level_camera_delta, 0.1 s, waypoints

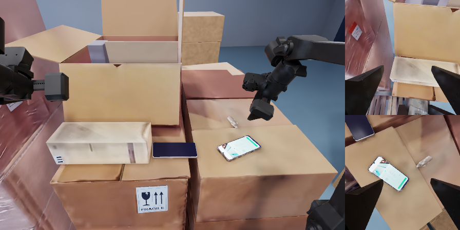R 276 343 550, -21 92 33, 43 -21 87, 86. L -341 232 436, -9 65 75, 99 0 12, 86. Camera 514, 0 56 83, 100 0 0

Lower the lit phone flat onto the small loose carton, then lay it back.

R506567500483438498500 L500500500
